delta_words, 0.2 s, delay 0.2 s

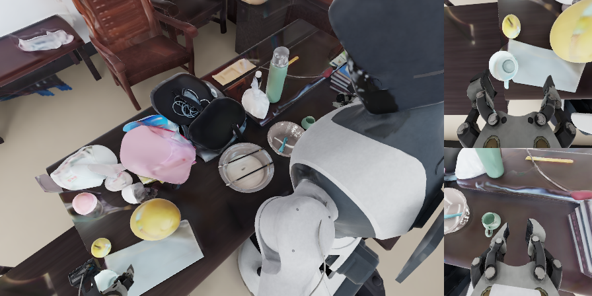R 536 849 743, -67 50 56, 64 0 77, 35. L -325 818 10, -37 82 43, 78 2 62, 102. Camera 982, 0 87 50, 100 0 0

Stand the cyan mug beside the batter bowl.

R right 0 close 1 L left 14 down 4 near 24 tipaway 1 ccw 4 open 14
